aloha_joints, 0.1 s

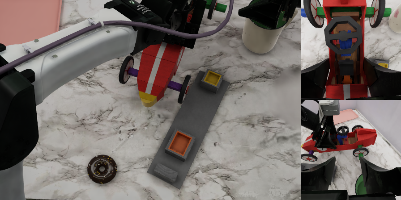R joints -1 108 73 15 -72 -18, 458 -165 210, 33 94 -11, 94 -33 -4, 61. L joints -41 118 95 -22 -17 -14, 441 -6 130, 71 -21 -68, -30 -95 -3, 77. Camera 1 -1 697, 41 6 -91, 4 -100 -5
[-0.720, 2.059, 1.656, -0.380, -0.293, -0.245, 0.89, -0.011, 1.880, 1.266, 0.257, -1.259, -0.313, 0.71]

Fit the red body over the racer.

[-0.642, 2.171, 1.848, -0.513, -0.174, -0.175, 0.74, -0.027, 1.901, 1.235, 0.363, -1.268, -0.304, 0.72]
